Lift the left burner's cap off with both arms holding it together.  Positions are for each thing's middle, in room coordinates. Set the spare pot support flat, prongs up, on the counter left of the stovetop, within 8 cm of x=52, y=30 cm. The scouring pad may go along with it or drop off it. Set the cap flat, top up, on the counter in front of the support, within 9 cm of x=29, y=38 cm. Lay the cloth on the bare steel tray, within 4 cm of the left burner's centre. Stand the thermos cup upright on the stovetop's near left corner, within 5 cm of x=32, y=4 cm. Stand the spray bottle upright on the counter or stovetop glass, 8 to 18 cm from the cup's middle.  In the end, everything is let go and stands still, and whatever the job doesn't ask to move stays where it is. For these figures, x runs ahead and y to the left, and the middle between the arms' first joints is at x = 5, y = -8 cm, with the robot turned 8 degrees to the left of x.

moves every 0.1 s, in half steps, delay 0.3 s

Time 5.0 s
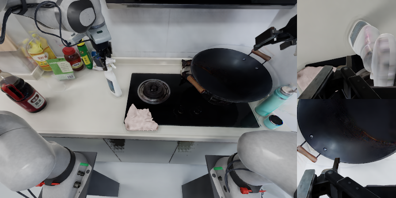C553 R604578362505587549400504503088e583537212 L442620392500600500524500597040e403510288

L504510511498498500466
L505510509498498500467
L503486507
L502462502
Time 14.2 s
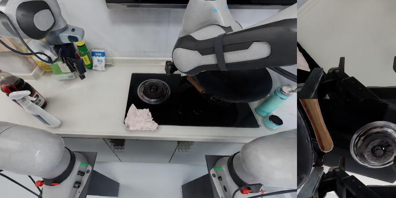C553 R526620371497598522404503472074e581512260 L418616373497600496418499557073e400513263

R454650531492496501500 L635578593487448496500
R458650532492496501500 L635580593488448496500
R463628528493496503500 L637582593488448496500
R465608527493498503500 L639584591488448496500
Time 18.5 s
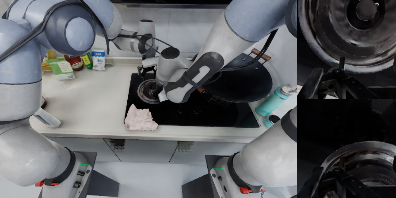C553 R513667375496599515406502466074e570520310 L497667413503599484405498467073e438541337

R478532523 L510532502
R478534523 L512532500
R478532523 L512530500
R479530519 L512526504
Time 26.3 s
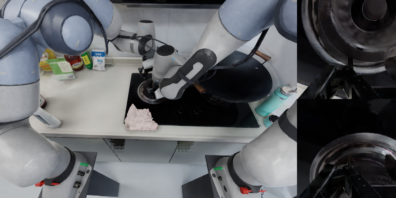C553 R508666378496599513406501466052e569522312 L497665412504599487406500466052e437538335

R407466509509502506500 L429472448491504494500
R407472509510502504500 L429476450493504495500
R409480510508502503500 L431484450495506495500
R411486512508502503500 L433488453495506493500
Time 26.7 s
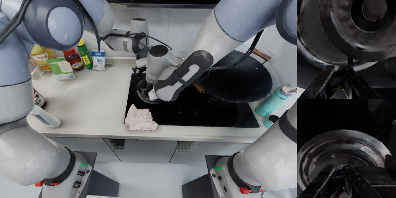C553 R498663374495599515406500466052e566521310 L486662409504599484407498465052e433533332

R410494516506502503500 L432494457497506493500
R408500517 L432496459499506494500
R408506517 L429496460499506494500
R408508517 L429494460499506494500
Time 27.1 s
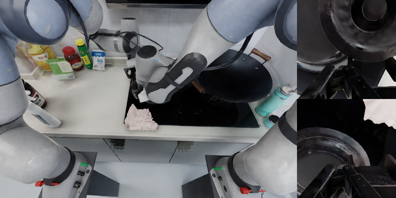C553 R487660370494598517406500466052e563522308 L475661404505598481407498464052e428529328

R406508517 L429492460499508494500
R408508519 L431492460501508494500
R408510519 L431492462501508494500
R408510519 L431492460501506494500
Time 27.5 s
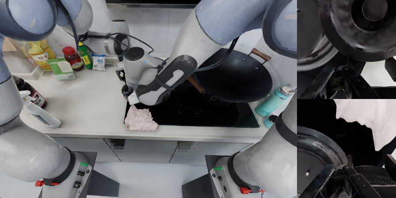C553 R475659367494598516406500466052e558524309 L463662401505598481407498464052e424525325

R408512519 L431490460501506496500
R408512519 L431490462501508496500
R408512519 L431490462501508496500
R408512519506502501500 L431492462501508494500
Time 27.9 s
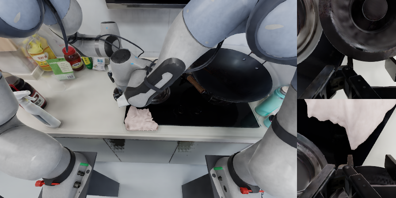C553 R464659363493598516406499466052e553527311 L452662397505598481407498464052e420522322

R408514519506502501500 L431492462501508494500
R407514521506502501500 L431492464501506494500
R407516521506502499500 L431492464501506496500
R407516521506502499500 L431490464501506496500
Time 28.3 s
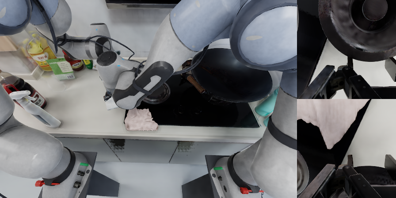C553 R452659360493599516406499466052e547531312 L440662394505598481407498464052e417520319

R407516521506502499500 L431490464503508496500
R407518521508502501500 L431490464503508496500
R407518521508502501500 L431490464503508496500
R405518521508502501500 L429492466503508496500
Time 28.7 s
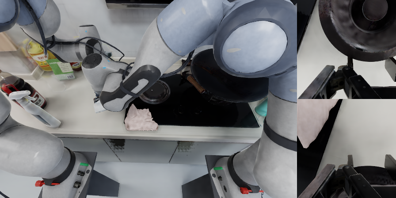C553 R441659356494599515406500466052e542535312 L429662390506598480407498464052e413518316

R405520523508502501500 L429492466502508498500
R403520523508502501500 L427492466502508498500
R403524523508502501500 L427496466502508498500
R403528523508504501500 L427498466500508500500
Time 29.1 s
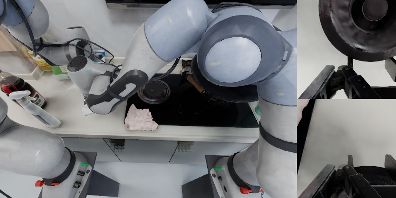C553 R430659353494599515406500465052e535541312 L418662387507598481407499464052e410517313

R411536524508504503500 L434506467500508500500
R419542527508504503500 L442512470500508500500
R428550529508502503500 L452520472500508500500
R434556530508502501500 L458528473500508502500
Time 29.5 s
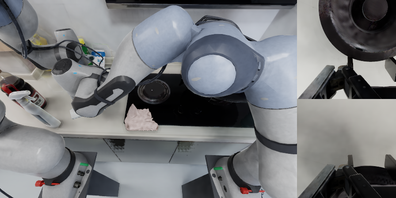C553 R420660350494599515406500465052e529547312 L407663384508598481407500463052e407516312

R440556533508502501500 L463532476500510502500
R444556533508502501500 L467538476498510502500
R453550537510502504500 L477538480496510501500
R463544541510502504500 L487538482496508499500
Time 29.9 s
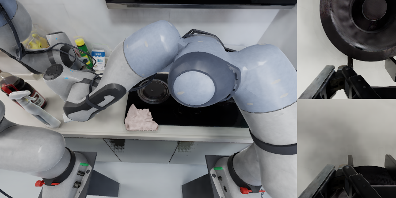C553 R413664348495599514406500466052e524554311 L400665382508598483407501463052e406516312

R473536542510502504500 L494536485496508499500
R477530543510502504500 L498534486496508499500
R479528539512502504500 L498532489496508499500
R482528536512500504500 L499532494496508497500
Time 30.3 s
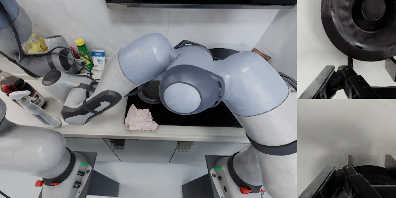C553 R410670347495599514406500466052e521560311 L398668381507598483407500464052e405517314

R485526532512500504500 L498530498496508497500
R487526530512500504500 L495530503496508497500
R487526528512500504500 L494528509496508497500
R490524525512500504500 L493526515498508498500
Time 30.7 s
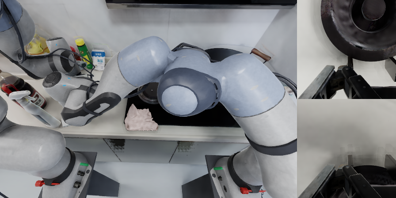C553 R409671347496599514406500466052e520562311 L397671381506598483407500464052e406518316

R491524521512500504500 L493522519498508498500
R493522515512500504500 L490520523498508498500
R496520512510500504536 L490514525500508498535
R497518508510500504536 L490510527500508498535
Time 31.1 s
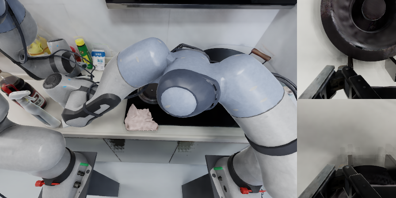C553 R409672347495599514406500466052e520562311 L397672381506598481407499464052e406518318

R499514504508500503536 L492504527500506498534
R504512501506500501523 L489498531500506498521
R513494492506500499510 L489476533502506498508
R522476487 L488454535502506498500
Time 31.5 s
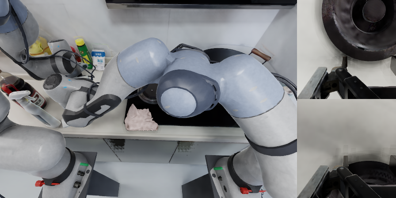C553 R408671348493598516406499466078e520561310 L397673381506598481407499464079e406519319

R543460483 L487434532502506498500
R564450478 L485416530504506499500
R564468480 L482430525504506501500
R555492483 L478450523506506503500
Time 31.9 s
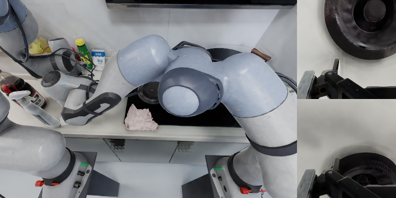C553 R407666348492598518406498466087e521558310 L398670382507598479407500465087e406518317

R541516484 L477472519503506505500
R527530484 L475488516503506505500
R519536485 L475494514501506506500
R512530488 L475494514503506507500
